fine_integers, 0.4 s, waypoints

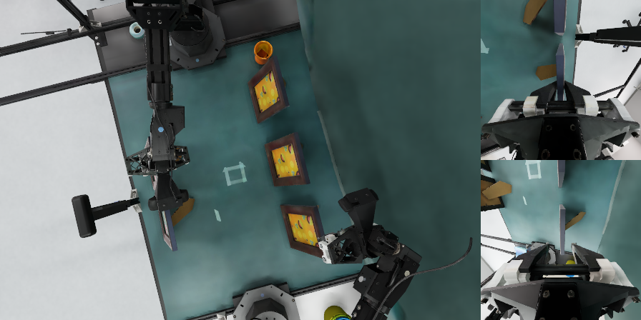R 213 -215 230, -32 1 -95, 95 -1 -32, 52. L -181 84 163, -35 2 -94, -94 2 35, 13. Camera 36 2 940, 1 4 -100, 97 -26 0
21297,-21491,23018,-20550,-20251,3288,5164,-18140,8427,16329,20066,-20545,-3838,1314

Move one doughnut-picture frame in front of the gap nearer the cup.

10314,-18055,23259,-20674,-20543,2997,5196,-9986,9222,19625,20087,-20529,-3838,0
